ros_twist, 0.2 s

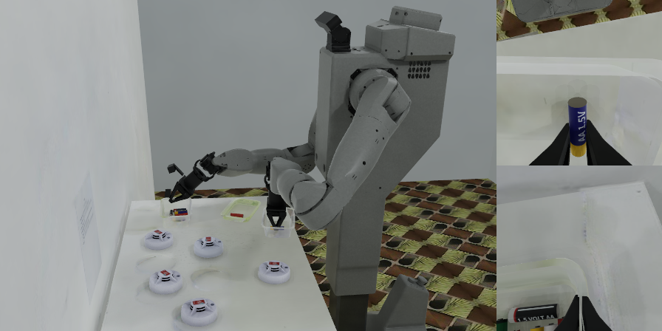R 667 -176 48, 74 -3 -67, -12 -99 -9, 2. L 299 53 28, 0 0 -100, 16 99 0, 13. Base. Camera 574 1752 884, -10 -93 -34, -99 10 0

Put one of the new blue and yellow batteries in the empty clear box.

right_twist: {linear: {x: 0.000, y: 0.000, z: 0.000}, angular: {x: 0.00, y: 0.00, z: 0.00}}
right_gripper: {position: 0.000}
left_twist: {linear: {x: -0.003, y: 0.003, z: -0.030}, angular: {x: 0.01, y: -0.02, z: 0.00}}
left_gripper: {position: 0.000}
cmd_vel: {linear: {x: 0.000, y: 0.000}, angular: {z: 0.00}}
